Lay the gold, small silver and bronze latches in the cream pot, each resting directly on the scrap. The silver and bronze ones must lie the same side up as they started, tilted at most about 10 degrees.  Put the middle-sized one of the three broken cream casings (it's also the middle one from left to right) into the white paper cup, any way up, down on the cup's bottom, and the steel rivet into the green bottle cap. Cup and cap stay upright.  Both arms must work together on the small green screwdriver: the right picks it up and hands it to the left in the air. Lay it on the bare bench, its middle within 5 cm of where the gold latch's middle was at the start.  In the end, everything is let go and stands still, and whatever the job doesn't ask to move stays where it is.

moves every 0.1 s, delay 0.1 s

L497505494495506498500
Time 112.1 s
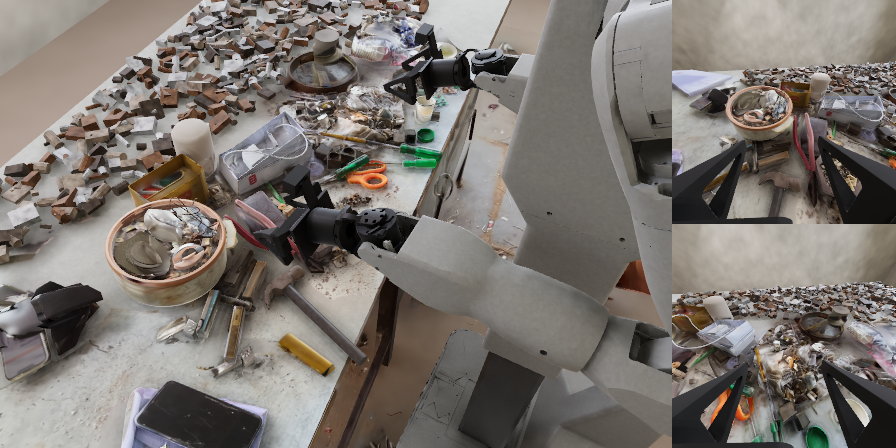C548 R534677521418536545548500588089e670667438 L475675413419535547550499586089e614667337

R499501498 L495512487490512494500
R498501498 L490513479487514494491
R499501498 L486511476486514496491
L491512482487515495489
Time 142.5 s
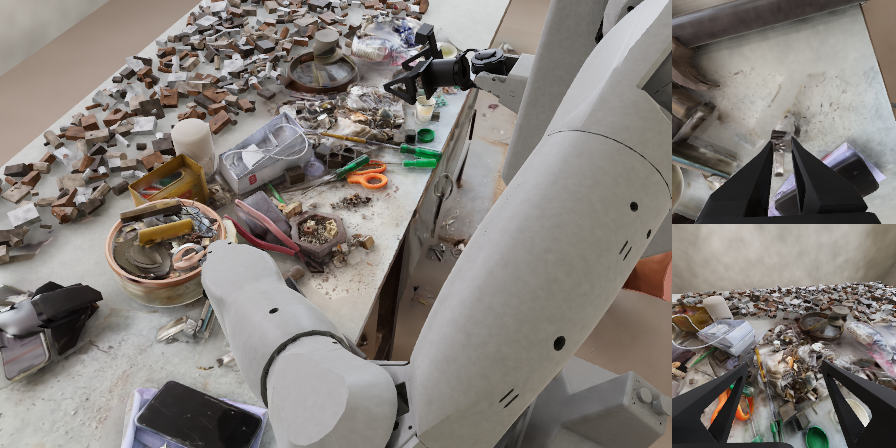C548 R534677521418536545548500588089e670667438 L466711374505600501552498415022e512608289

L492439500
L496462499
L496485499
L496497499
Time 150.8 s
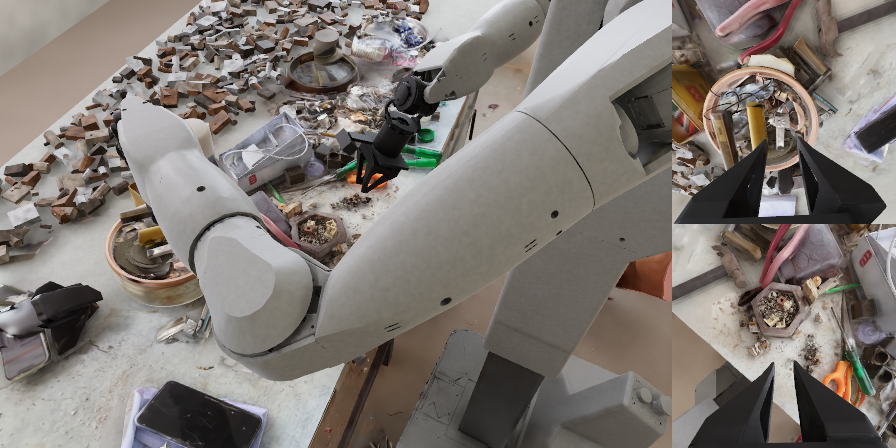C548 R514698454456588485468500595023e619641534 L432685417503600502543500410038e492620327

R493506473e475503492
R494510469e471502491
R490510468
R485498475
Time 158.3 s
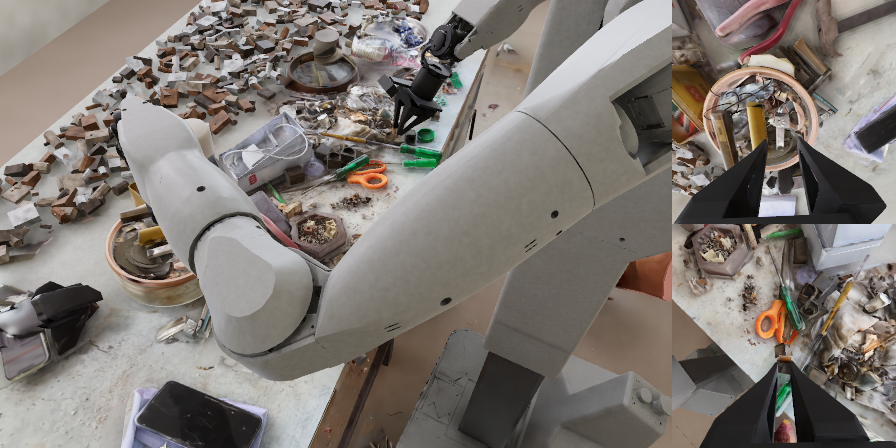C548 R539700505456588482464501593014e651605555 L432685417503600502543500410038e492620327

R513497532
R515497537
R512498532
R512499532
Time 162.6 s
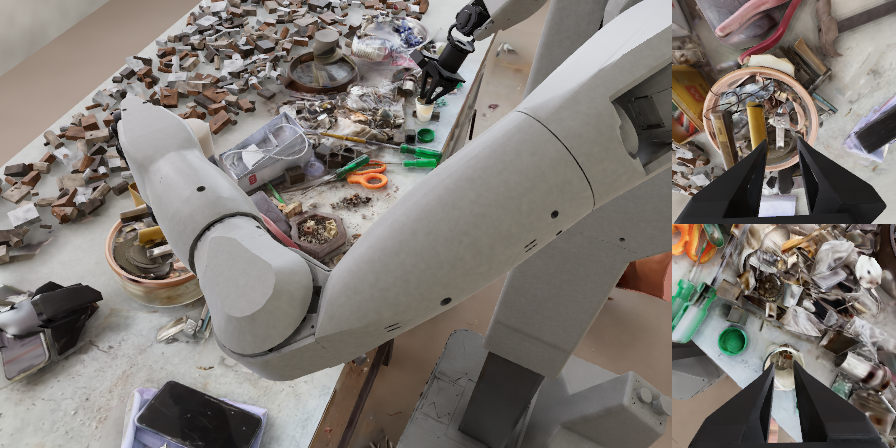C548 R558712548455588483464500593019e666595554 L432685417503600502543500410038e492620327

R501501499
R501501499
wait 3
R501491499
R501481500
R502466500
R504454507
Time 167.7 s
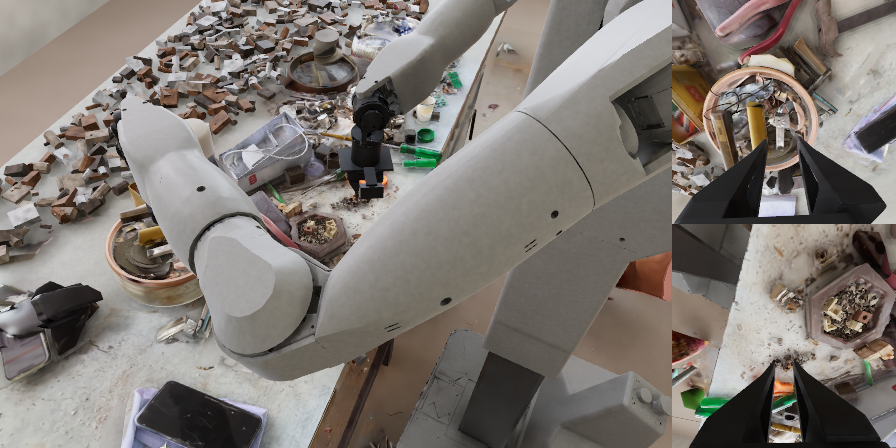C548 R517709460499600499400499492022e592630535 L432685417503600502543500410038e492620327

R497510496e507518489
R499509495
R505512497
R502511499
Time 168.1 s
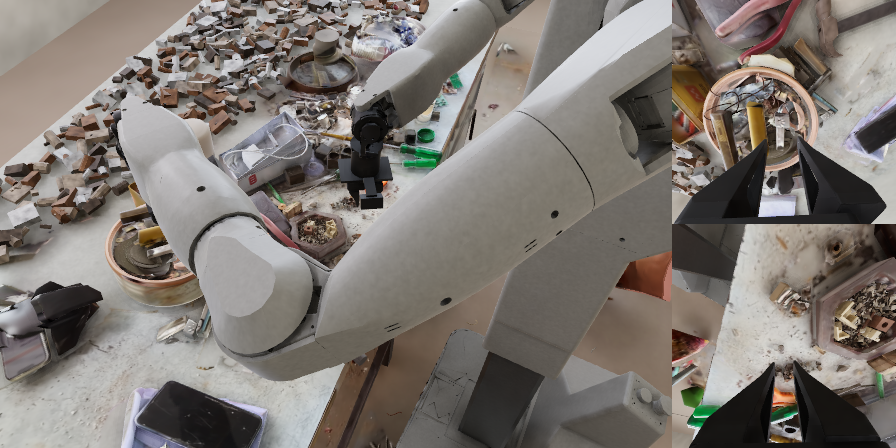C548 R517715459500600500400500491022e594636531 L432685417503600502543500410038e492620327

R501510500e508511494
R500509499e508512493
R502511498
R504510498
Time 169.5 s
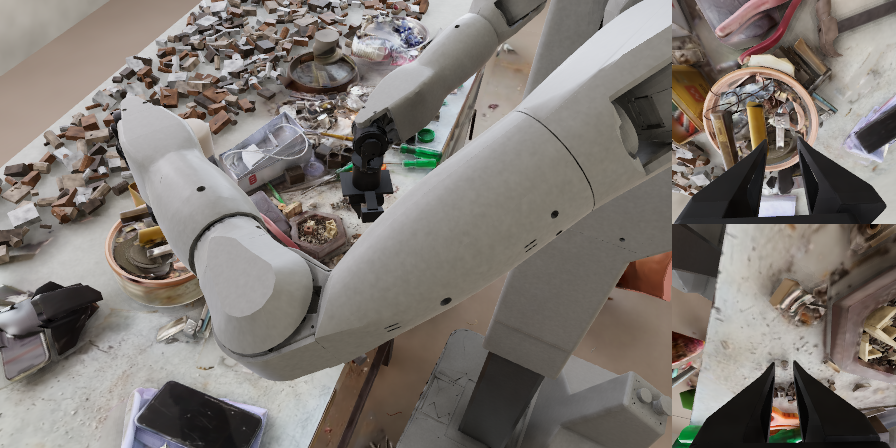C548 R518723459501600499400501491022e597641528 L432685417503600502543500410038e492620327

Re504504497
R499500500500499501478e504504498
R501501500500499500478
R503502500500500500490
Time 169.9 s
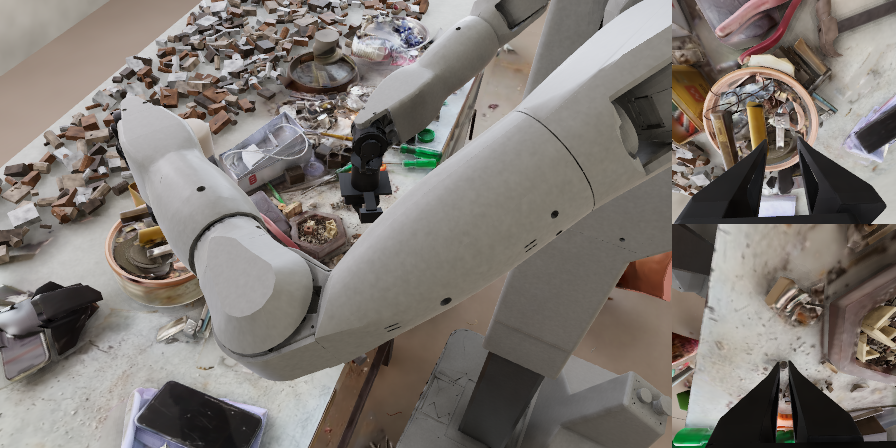C548 R517723459499600499400499490005e598642527 L432685417503600502543500410038e492620327

R503504501
hold
hold
hold
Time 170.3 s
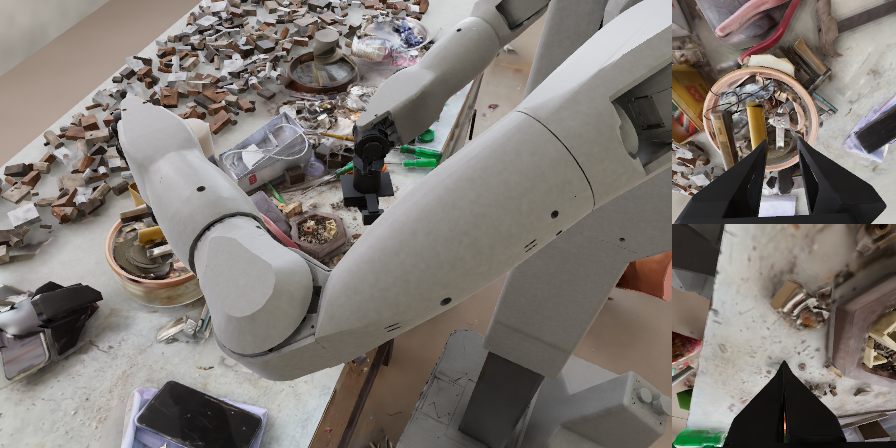C548 R518724458500600500401500490000e598642528 L432685417503600502543500410038e492620327

hold
R499485500
R500470500
R499452500
R494441504
R493459505
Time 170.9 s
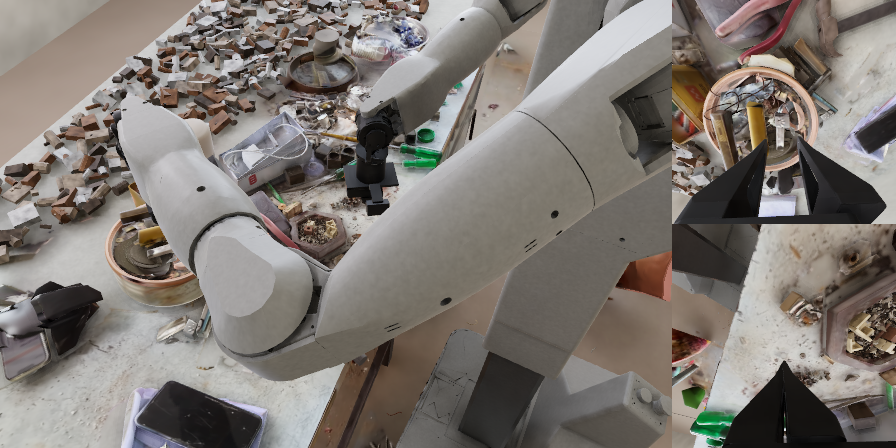C548 R520713457501600499401501490000e597639530 L432685417503600502543500410038e492620327

R495483504e499497503
R500500502e502503498
R505504500
R503502500
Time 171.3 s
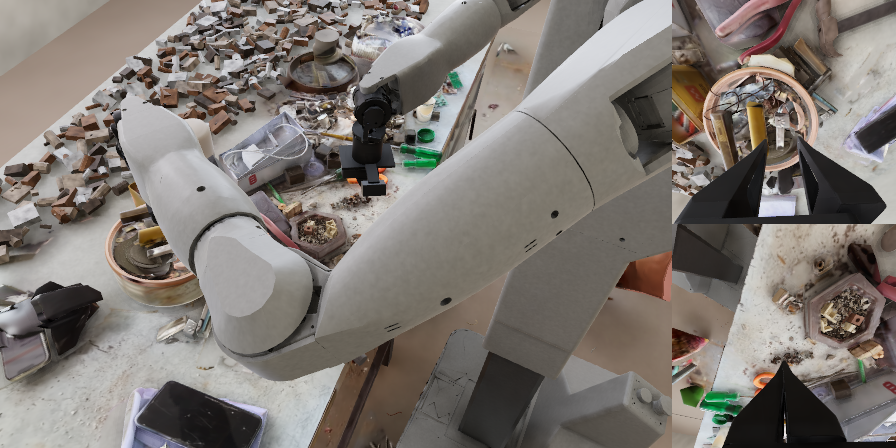C548 R518705458499600499401499490000e596636532 L432685417503600502543500410038e492620327

hold
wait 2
R494504502500500500516
R489509502500500500516
R487514502500500500526
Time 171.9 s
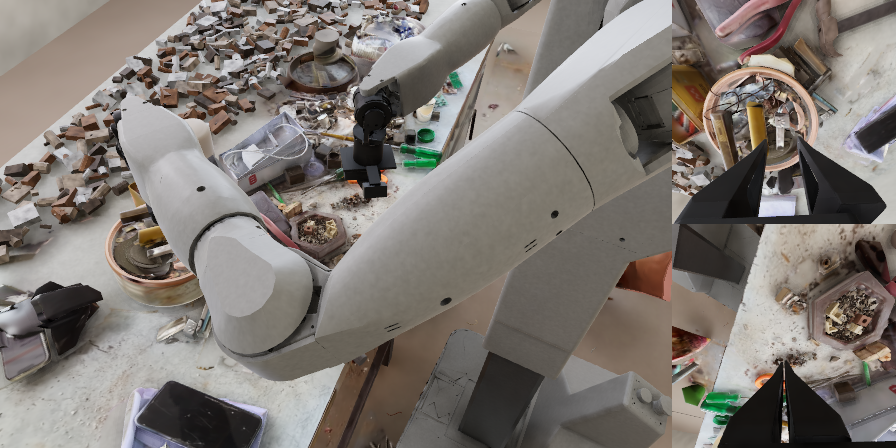C548 R517707460500600500400500491014e596637531 L432685417503600502543500410038e492620327

R488516498500499500514
R494518495500499500508
R498518496
R501517496e505512491
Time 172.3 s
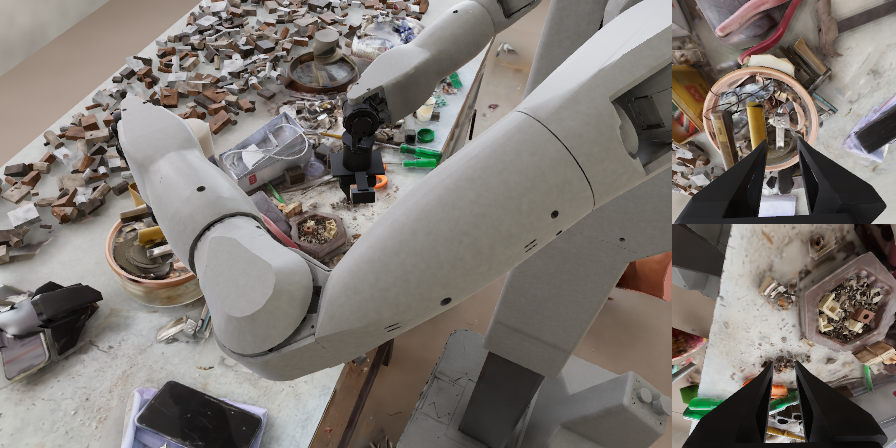C548 R513712460499600500400499490027e595639529 L432685417503600502543500410038e492620327

R502511497e505510492
R502509496
R501508496
R500508497
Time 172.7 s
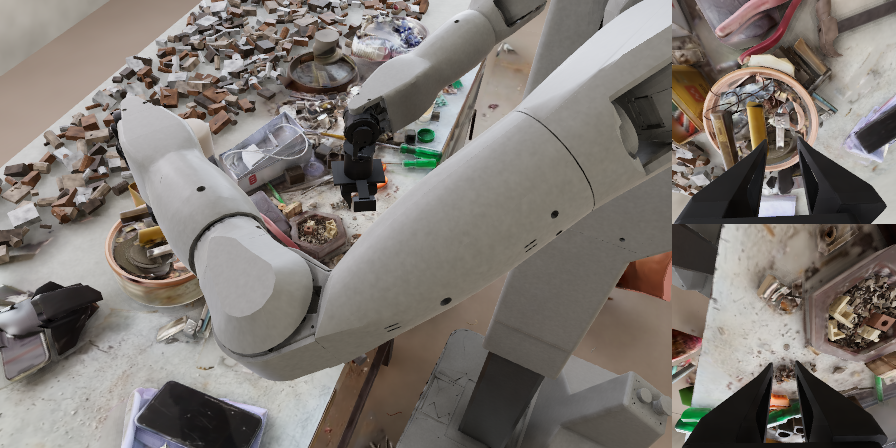C548 R513716460500600500400500490027e596642527 L432685417503600502543500410038e492620327

R500509497
R500509497
R500508497
R500505497
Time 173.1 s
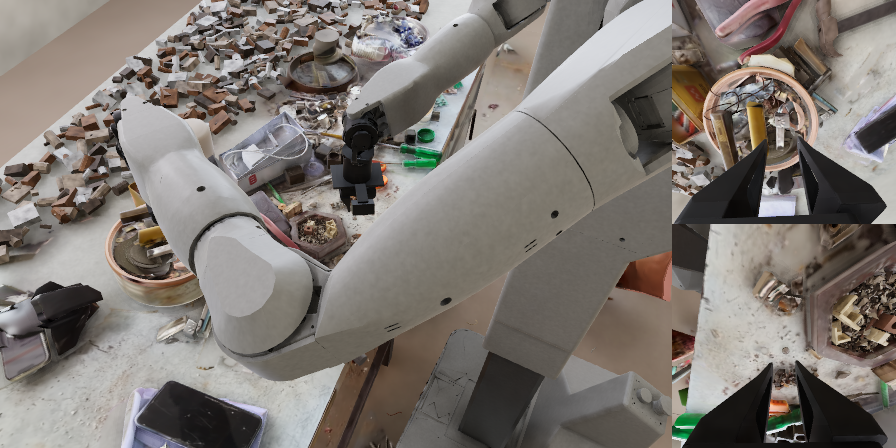C548 R513719460500600500400500491027e596642526 L432685417503600502543500410038e492620327

R501503497
R500501497
R500501497
R500501497
R500501497
R501501498
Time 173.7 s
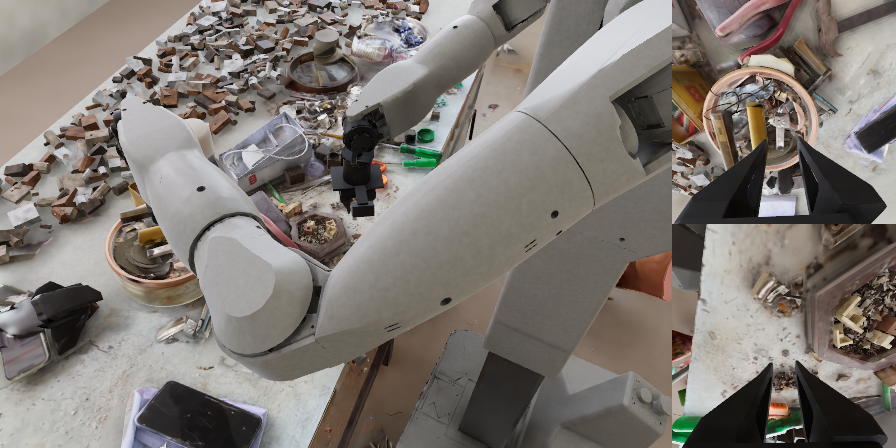C548 R513720460500600500400500490027e596643526 L432685417503600502543500410038e492620327

hold
hold
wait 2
R499505497
R499510495
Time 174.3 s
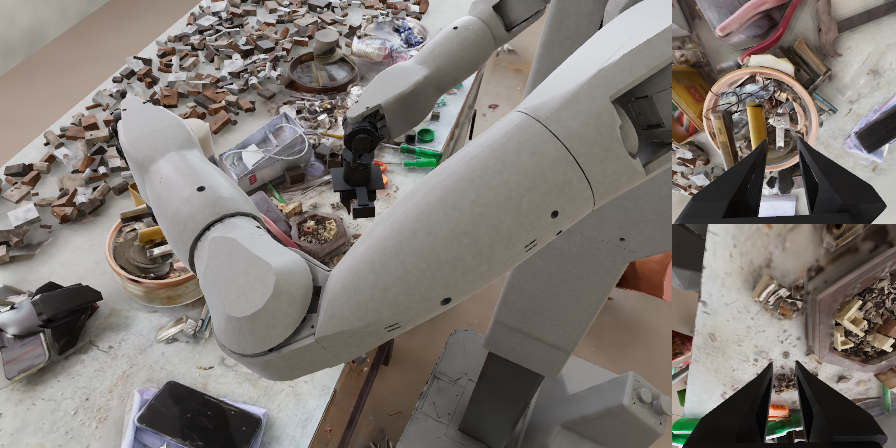C548 R513720459499600500400499490027e596643525 L432685417503600502543500410038e492620327

R500511495
R501509496
R500504499
hold
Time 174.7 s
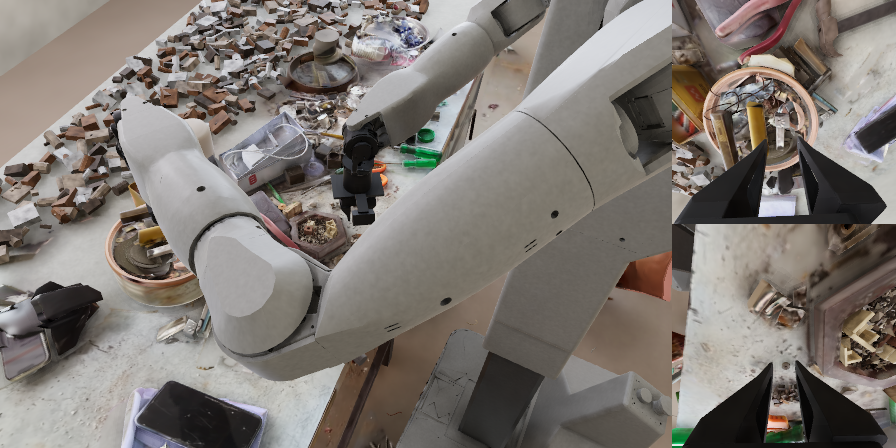C548 R513723458500600500401500490027e596644524 L432685417503600502543500410038e492620327

R500500500500500500473
R500500500500500500473
R499500500500500500485
R499500500500500500492
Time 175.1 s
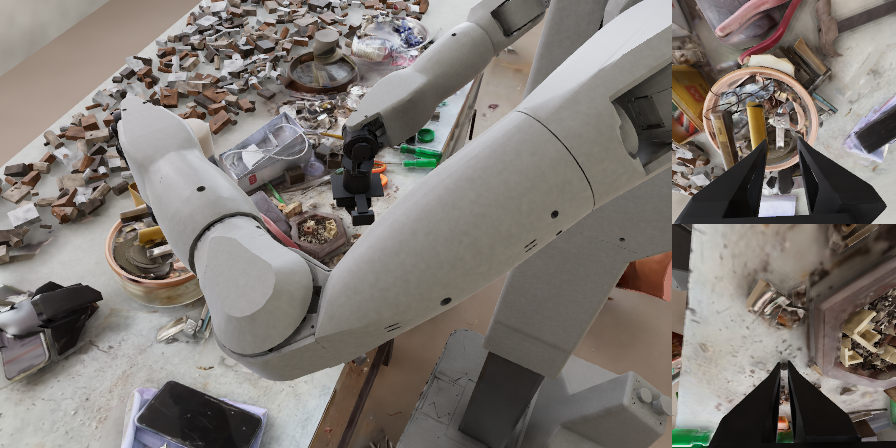C548 R513724458500600500401500490009e596645524 L432685417503600502543500410038e492620327

R500500500499500500492
R500500500500500500492
hold
hold
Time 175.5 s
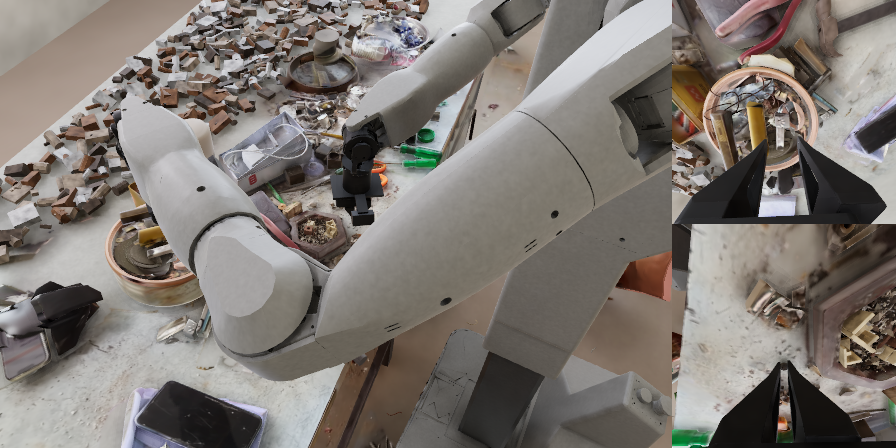C548 R513724458499600500401499489009e596644524 L432685417503600502543500410038e492620327

R500485500
R500471500
R499452500
R494441504
R494459506e498488511
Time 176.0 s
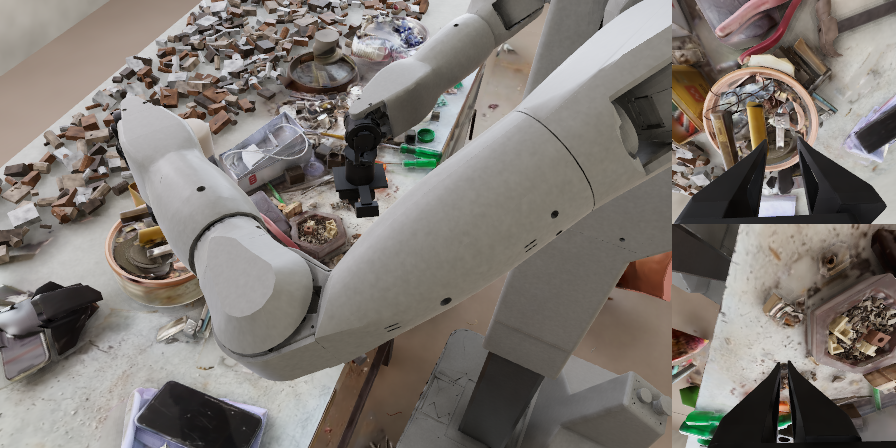C548 R514710456501600500401501489009e595641526 L432685417503600502543500410038e492620327

R495483505e501496504
R502502502
R508506498
R504502500
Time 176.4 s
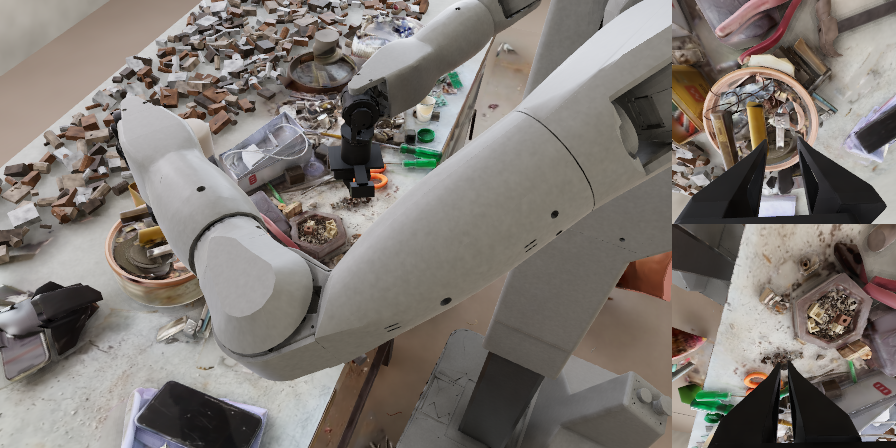C548 R513705457499600500401499489009e594639528 L432685417503600502543500410038e492620327

hold
hold
hold
hold
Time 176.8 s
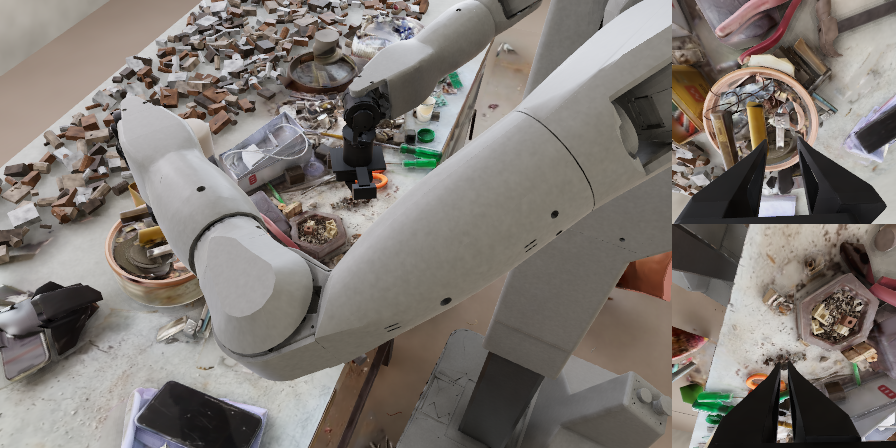C548 R513705457499600500401499489009e595639529 L432685417503600502543500410038e492620327

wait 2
R508500512
R516500525
R521501534
R523503536
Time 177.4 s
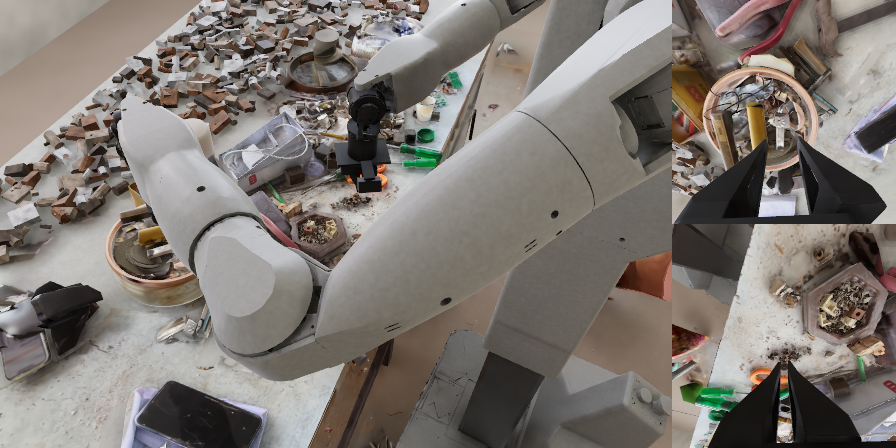C548 R516704463499600500401499489009e599637532 L432685417503600502543500410038e492620327

R524503533
R523501530
R522501532
R522501533
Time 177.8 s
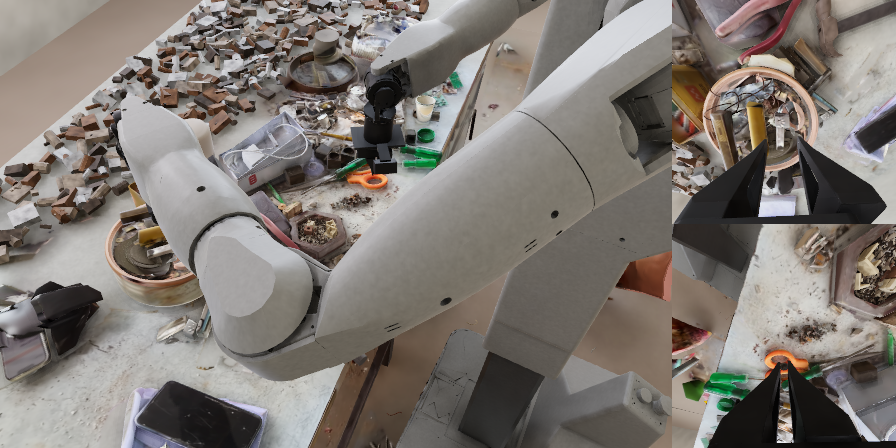C548 R524705475500600500401500489009e610633539 L432685417503600502543500410038e492620327

R523501532
R523501532
R523501532
R522501531
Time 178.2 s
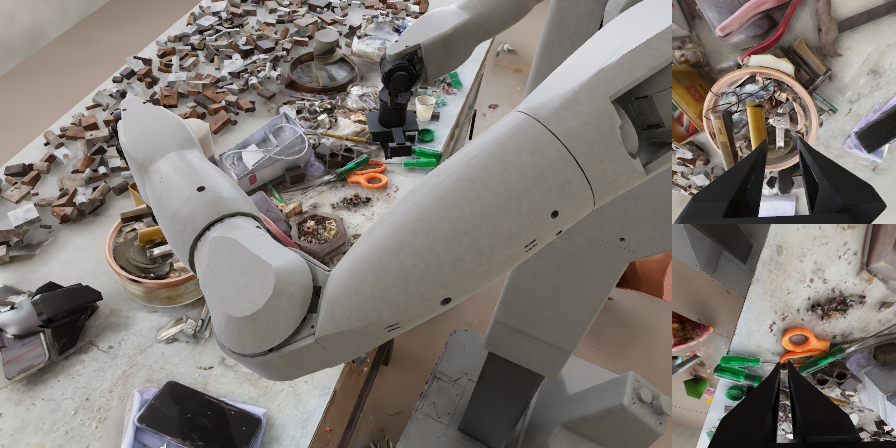C548 R533705489499600500401499489009e623627546 L432685417503600502543500410038e492620327

R523501532
R524501532
R523501532e532488506
R523501532e531487505
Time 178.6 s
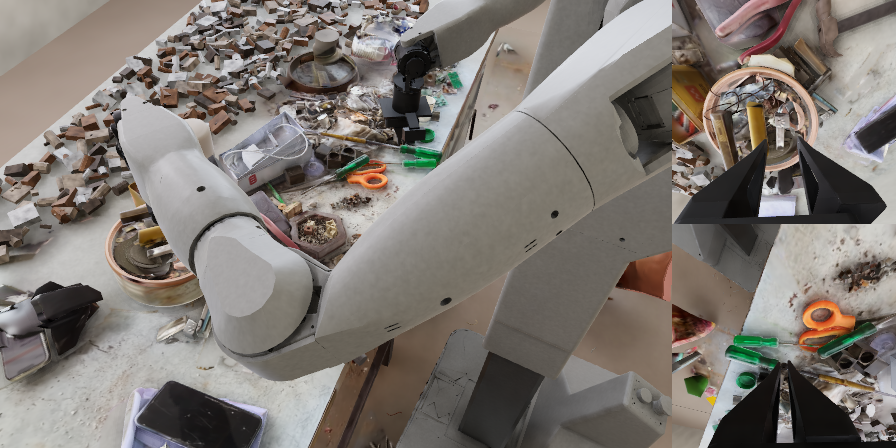C548 R541704502499600500401499489009e634621549 L432685417503600502543500410038e492620327

R525503530
R526503529
R525502531
R523501532
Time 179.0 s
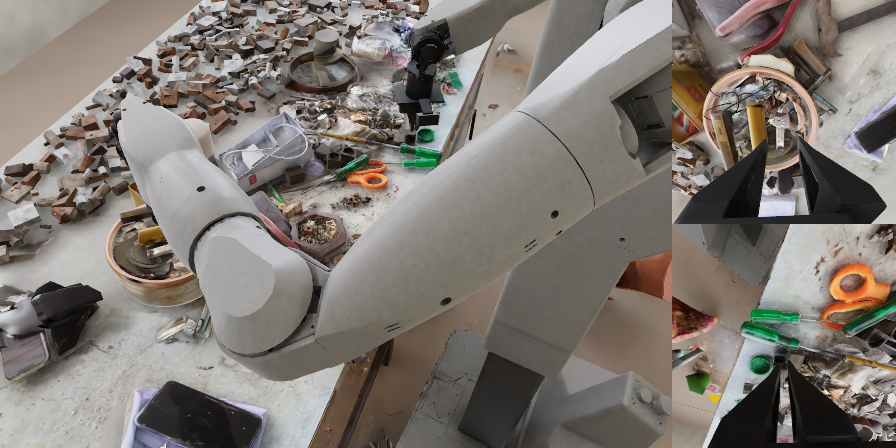C548 R548705512499600500401499489009e643616551 L432685417503600502543500410038e492620327

R522500531
R514500520
R511506515
R509510513
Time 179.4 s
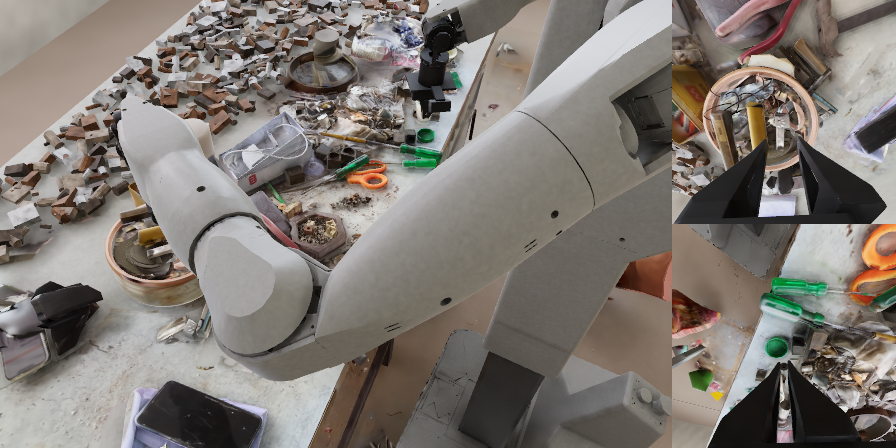C548 R555705523499600501401500490009e651610553 L432685417503600502543500410038e492620327

R510512512
R510510511
R507510507
R503511502
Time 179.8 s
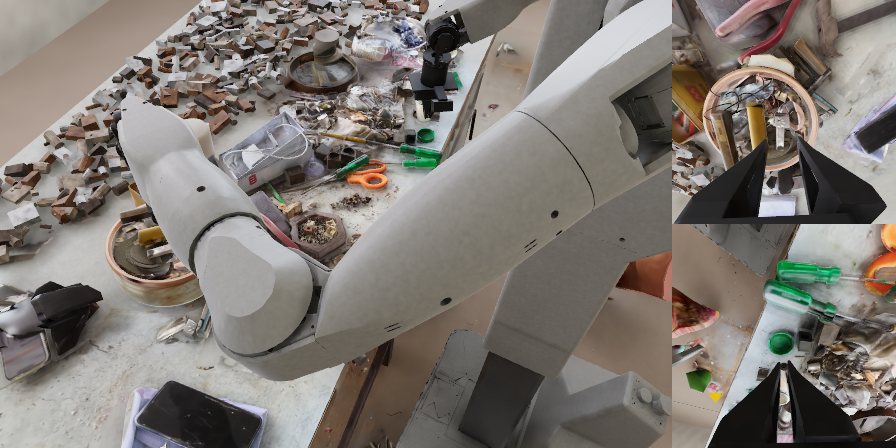C548 R557708527499600501401499490009e653609553 L432685417503600502543500410038e492620327

R501511499
R501510498
R500510497
R500510497
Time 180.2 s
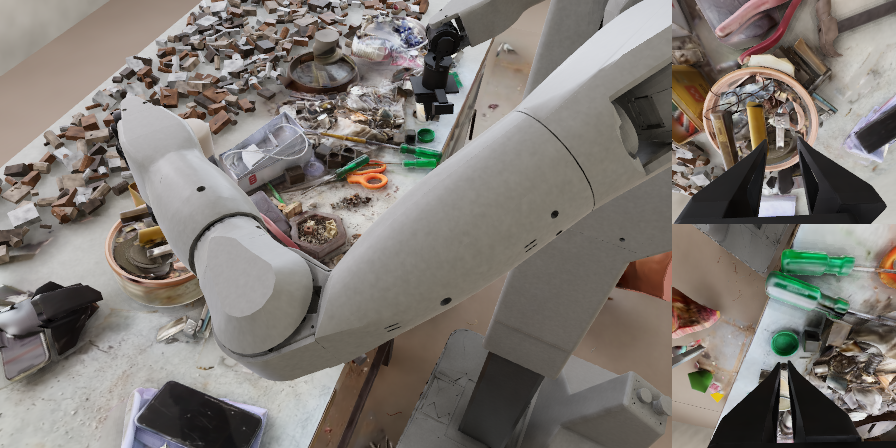C548 R558711528499600501400499490009e653610553 L432685417503600502543500410038e492620327

R500509498
R500506498
R499503497
R499502498
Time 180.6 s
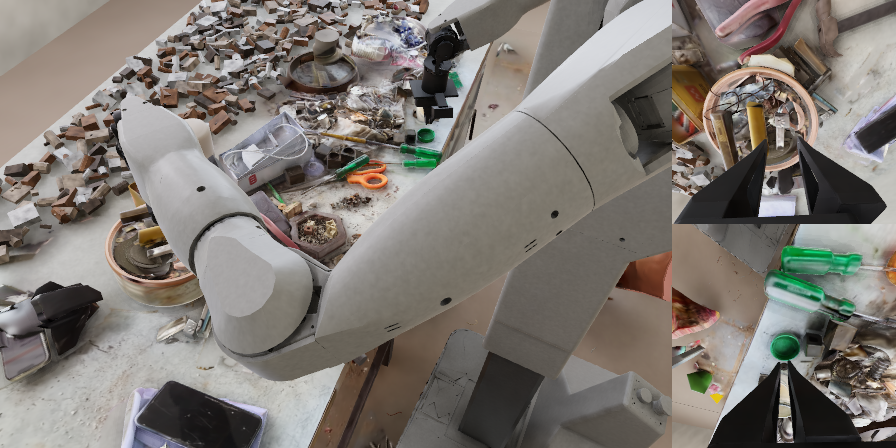C548 R558713528500600500400500490009e653611552 L432685417503600502543500410038e492620327

R500502498
R500502498
R500502498
R500502498
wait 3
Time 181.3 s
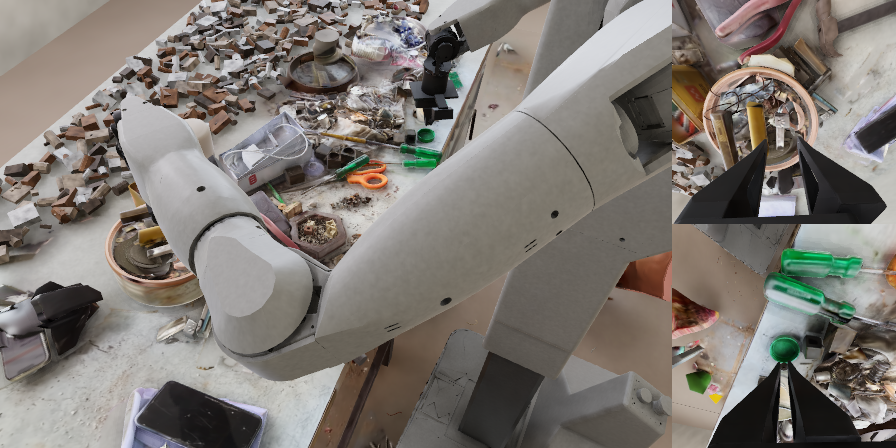C548 R558714527499600500401499490009e652612552 L432685417503600502543500410038e492620327

hold
R500510500
R500521499
R501522498
R502517496
R500507499499500500514
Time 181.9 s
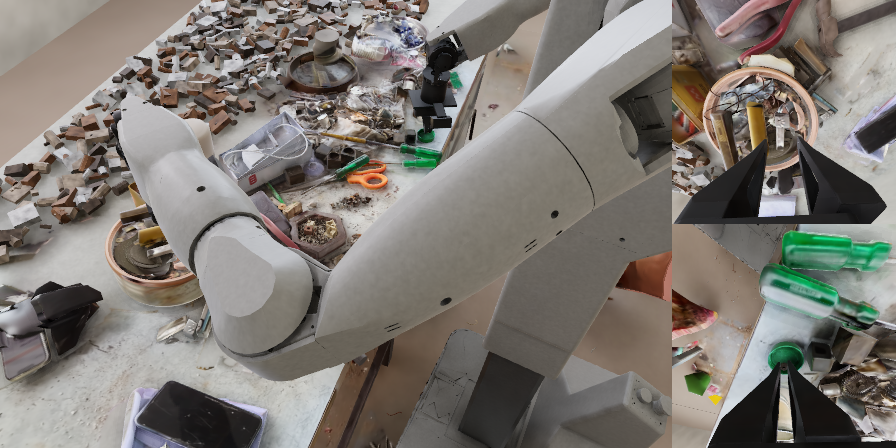C548 R559720527500600500401500490009e651614551 L432685417503600502543500410038e492620327

R498502500500500500505
hold
hold
hold
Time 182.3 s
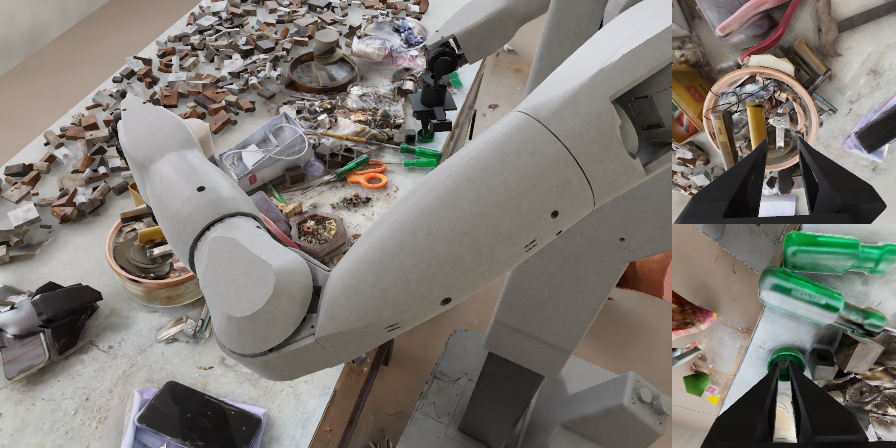C548 R558722526500600500401500489013e651615551 L432685417503600502543500410038e492620327

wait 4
R500483500
R500467500
R499456500
R498454506
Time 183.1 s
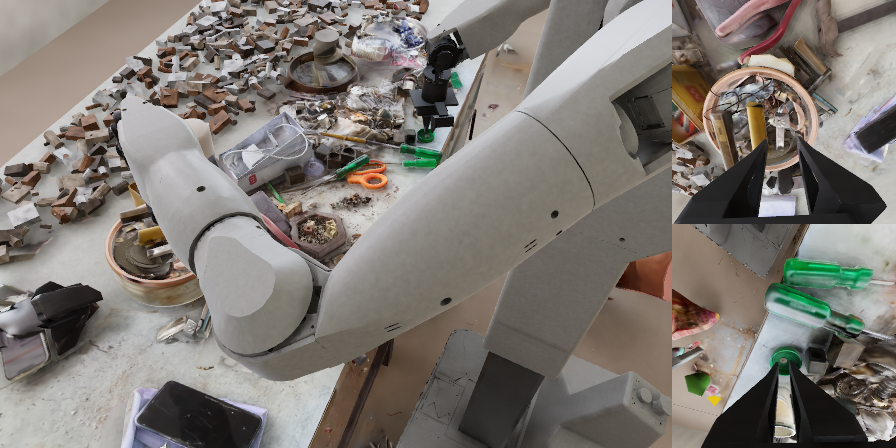C548 R558713524500600499401500488013e652612552 L432685417503600502543500410038e492620327

R500472505
R501490502
R502500501
R502502499
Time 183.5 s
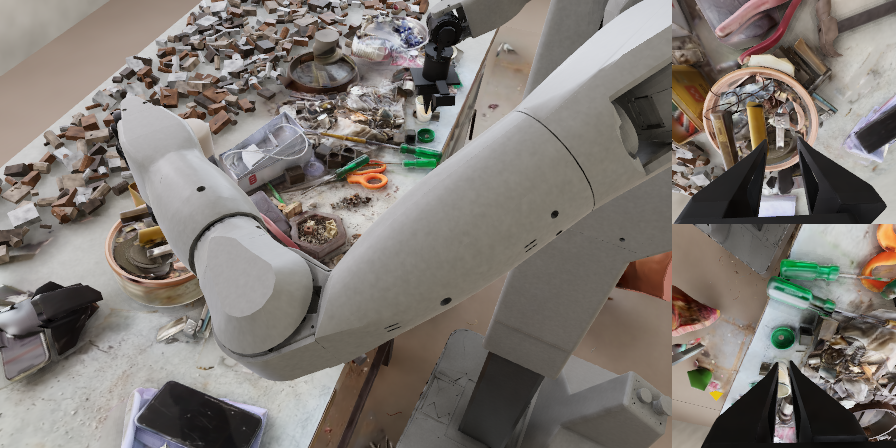C548 R558705527499600501401499489013e654607553 L432685417503600502543500410038e492620327

hold
hold
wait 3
R499500494499492500500
R497500489499484500500
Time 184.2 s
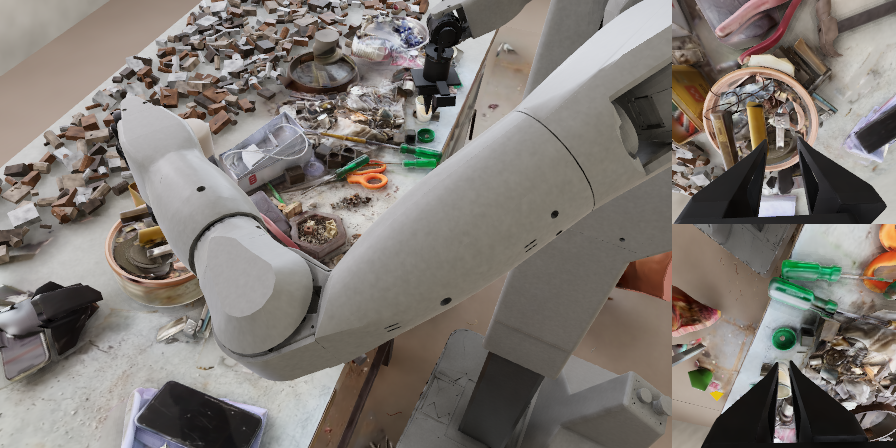C548 R558705526500600500401500486013e654607553 L432685417503600502543500410038e492620327

R495499487500480500500
R493497486500480501500
R491496486500480501505
R493497487501480501505
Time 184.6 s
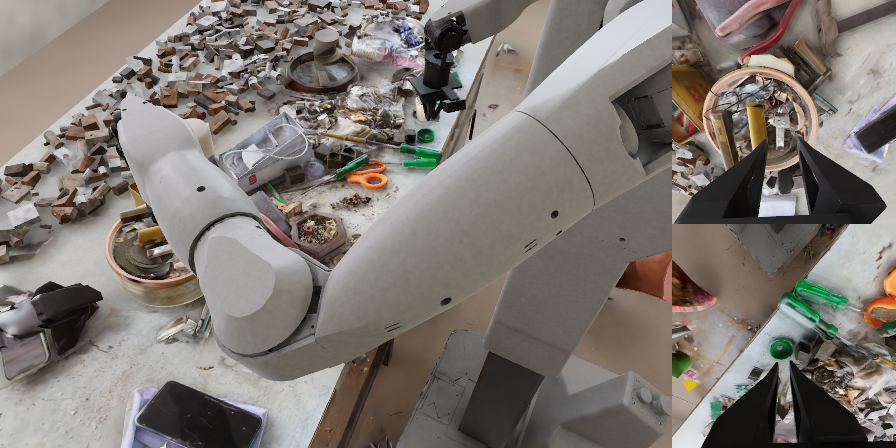C548 R557706521500600499408500460014e652609553 L432685417503600502543500410038e492620327

R494498487500479501505
R493497486500479501500
R493497488500480500500
R492497487500480501500
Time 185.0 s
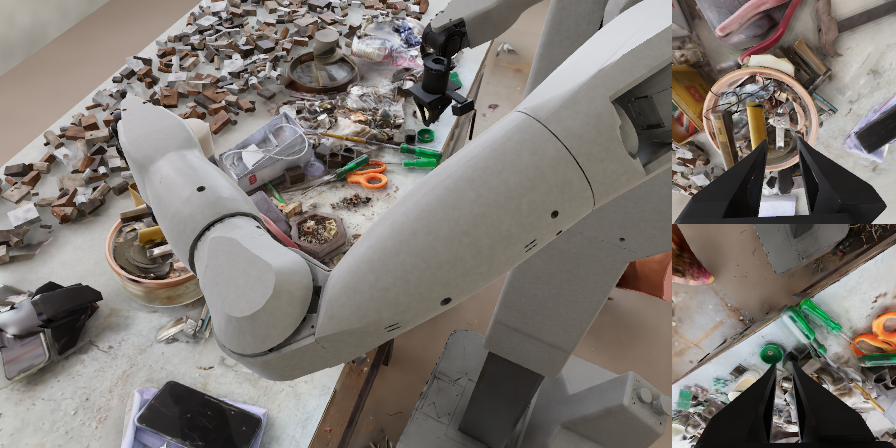C548 R557706517501600500421501438018e650610553 L432685417503600502543500410038e492620327

R492497486500479501505
R493497486500479501505
R493497485500480501505e494508497
R492497486500480501500e494509497
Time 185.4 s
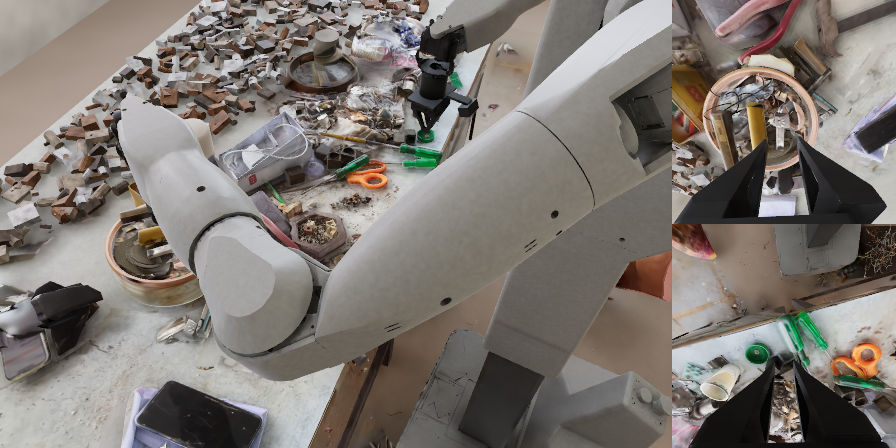C548 R554705512500600500445501416023e646612553 L432685417503600502543500410038e492620327

R494499485500480500500
R498501483499480500500
R496499484499479500500
R494497487500480501500
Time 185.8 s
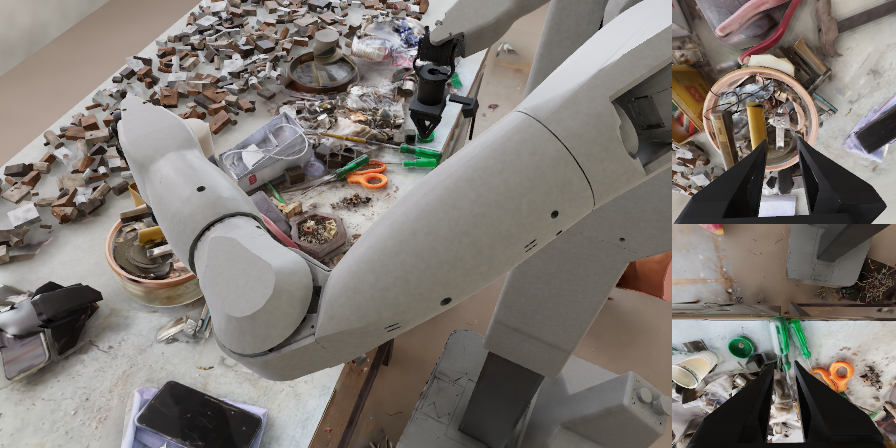C548 R554706506501600500471500404024e644614552 L432685417503600502543500410038e492620327

R492498489501480501506
R494499488500480501506
R495507489500485500500e484496503
R495512492500491501500e483495504
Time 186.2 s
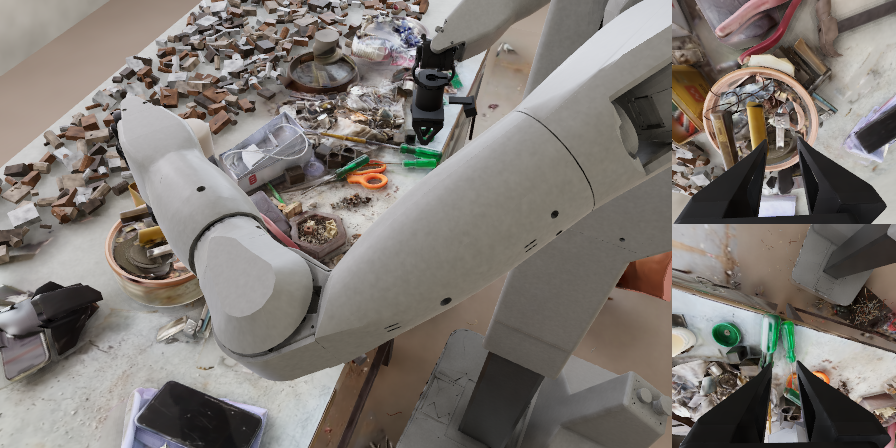C548 R552707502501600500494500400029e641616552 L432685417503600502543500410038e492620327

R492508497500494501500
R489504504501498502500
R493505504
R498508502
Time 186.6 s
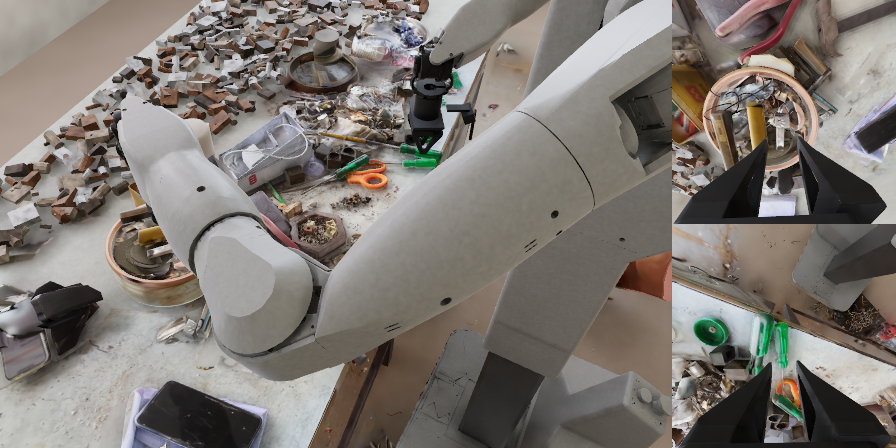C548 R551710500500600499501499400029e637615553 L432685417503600502543500410038e492620327

R500508500e494499501
R500508499e494498501
R498507501
R492503504
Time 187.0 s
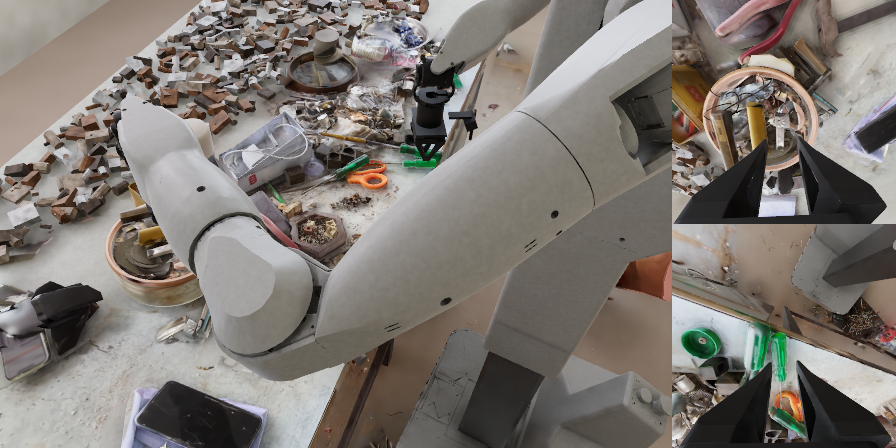C548 R552715499501600499501499400029e635615553 L432685417503600502543500410038e492620327

R495502502
R497500500
R498499500
R498499501
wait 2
R498510501
R498520501
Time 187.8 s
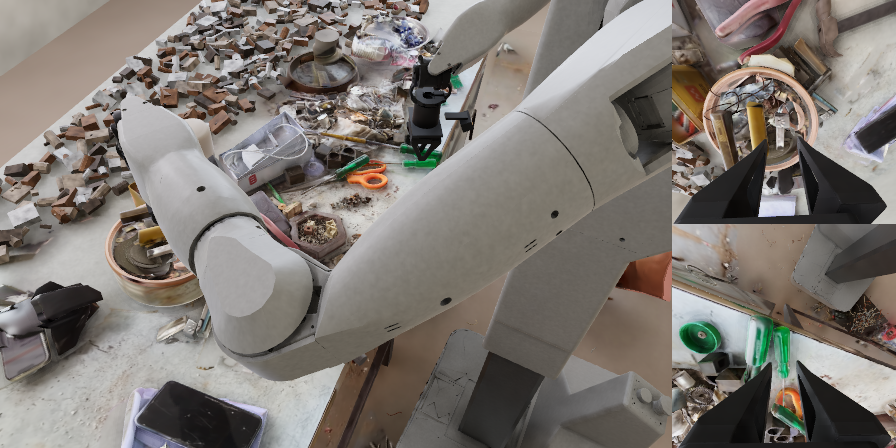C548 R550716500500600499501499400029e634616552 L432685417503600502543500410038e492620327

R499521501
R503517497
R503509498500499500470
R501503499500499500470
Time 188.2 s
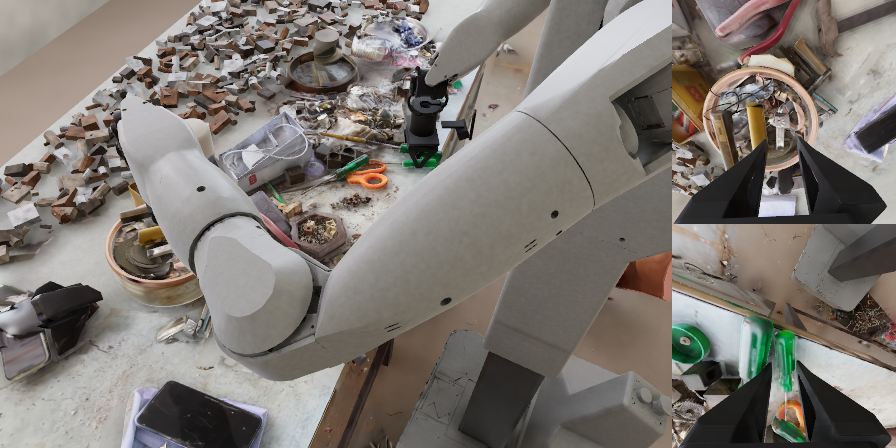C548 R550722500500600500501500400025e633618551 L432685417503600502543500410038e492620327

R500501500500500500480
R500501500500500500480
R500501500500500500480
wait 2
R502484500
R505468500
R504451498
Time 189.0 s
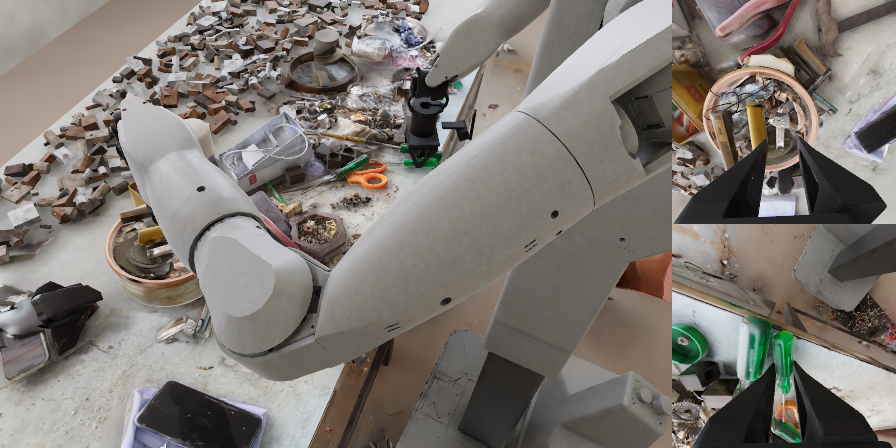C548 R552719498500600498501498400020e634617552 L432685417503600502543500410038e492620327

R500443505
R497462506
R498484503
R502499503
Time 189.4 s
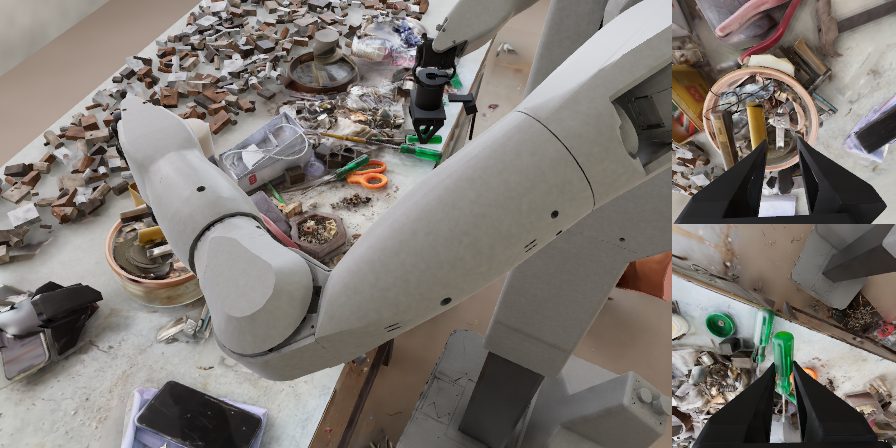C548 R551704500499600499501499400020e637611554 L432685417503600502543500410038e492620327

R503501499
hold
hold
hold
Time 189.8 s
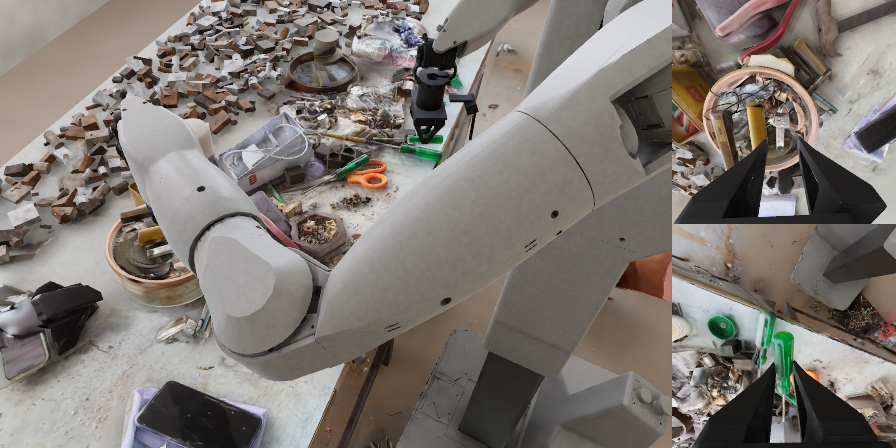C548 R552704500500600500501500400020e637611554 L432685417503600502543500410038e492620325

R491495488495502501490 L512498504506505500500
R482492476489505502490 L524497507512509501500
R484493480491504502490 L522498502509507500500
R483494479491503503490 L520500497508506500500
R482494475488504503490 L523497502512508500500
